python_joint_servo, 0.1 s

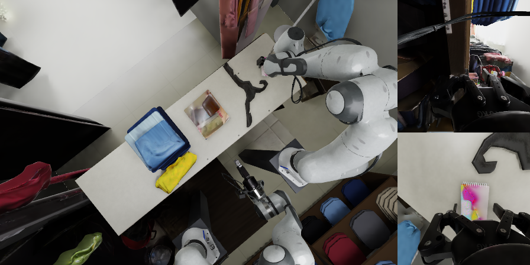R joints -28 29 2 -125 -1 153 16, 500 -596 14, 1 1 -100, 65 76 1, 87. L joints -116 56 14 -121 77 101 -83, 183 -105 8, 99 -12 0, 0 0 100, 38. Camera 385 9 1129, 6 -4 -100, -63 -78 0
right.servo_j([-0.493, 0.502, 0.030, -2.183, -0.023, 2.679, 0.280])
right.gripper.move(0.087)
left.servo_j([-2.031, 0.971, 0.249, -2.113, 1.350, 1.758, -1.441])
left.gripper.move(0.038)

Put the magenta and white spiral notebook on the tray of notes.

right.servo_j([-0.484, 0.525, 0.020, -2.174, -0.030, 2.692, 0.287])
right.gripper.move(0.048)
left.gripper.move(0.039)
